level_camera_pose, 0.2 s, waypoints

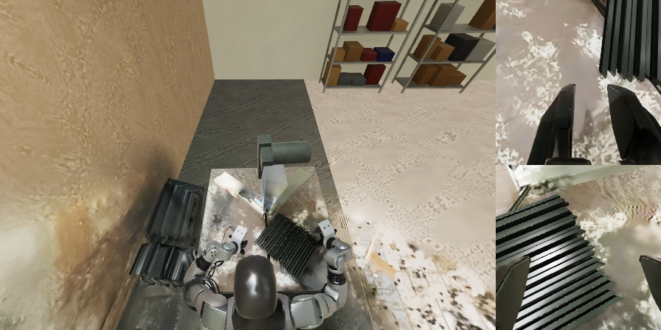R 285 878 363, -31 61 73, 92 1 39, 82. L -47 938 347, 40 73 55, 83 -4 -55, 25. Camera 1055, -2 75 66, 100 3 0
R571719341469561573592501539082 L488735337540573555583496445025

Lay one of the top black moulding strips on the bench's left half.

L505741343543572555580499440024
